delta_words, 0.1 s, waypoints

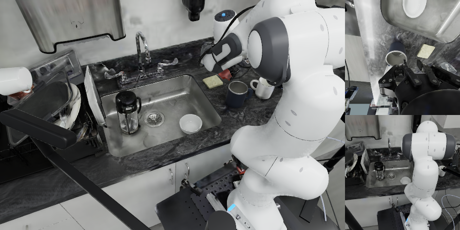R 254 704 851, 26 94 20, -60 0 80, 43. Camera 997, 0 75 66, 100 0 0

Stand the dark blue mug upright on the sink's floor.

R right 6 up 3 near 6 ccw 1 tipright 1 close 1
